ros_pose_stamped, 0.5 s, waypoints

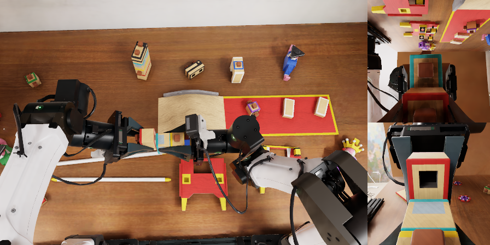R 245 70 210, 0 100 3, 100 0 -2, 31. L 245 104 220, 1 -86 -51, 100 1 -1, 31. Camera 66 30 793, 36 -1 -93, -3 -100 0
right_pose: {position: {x: 0.2453, y: 0.0700, z: 0.2097}, orientation: {x: -0.497, y: -0.489, z: -0.501, w: 0.513}}
right_gripper: {position: 0.0313}
left_pose: {position: {x: 0.2451, y: 0.1036, z: 0.2195}, orientation: {x: 0.608, y: 0.619, z: -0.352, w: 0.351}}
left_gripper: {position: 0.0309}

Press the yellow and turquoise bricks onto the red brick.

right_pose: {position: {x: 0.2411, y: 0.0584, z: 0.2087}, orientation: {x: -0.496, y: -0.493, z: -0.495, w: 0.516}}
right_gripper: {position: 0.0000}
left_pose: {position: {x: 0.2457, y: 0.1155, z: 0.2184}, orientation: {x: 0.608, y: 0.621, z: -0.347, w: 0.351}}
left_gripper: {position: 0.0000}
